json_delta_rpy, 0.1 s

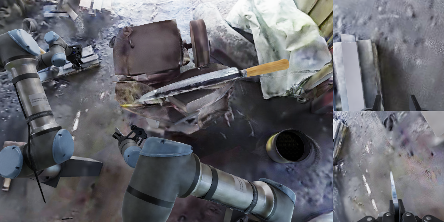R 217 196 316, 22 54 -81, -30 -75 -59, 8. L 612 729 76, -4 -10 -99, -90 -42 8, 42. Camera 162 -217 1431, 21 21 -96, 30 -95 -14

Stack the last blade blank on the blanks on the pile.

{"right": {"position": {"x": 0.0, "y": -0.3, "z": -0.7}, "rotation": {"roll": -0.1, "pitch": 0.1, "yaw": 0.0}, "grip": 0.00}, "left": {"position": {"x": -19.9, "y": -27.0, "z": 5.9}, "rotation": {"roll": -3.2, "pitch": 0.1, "yaw": -2.8}}}
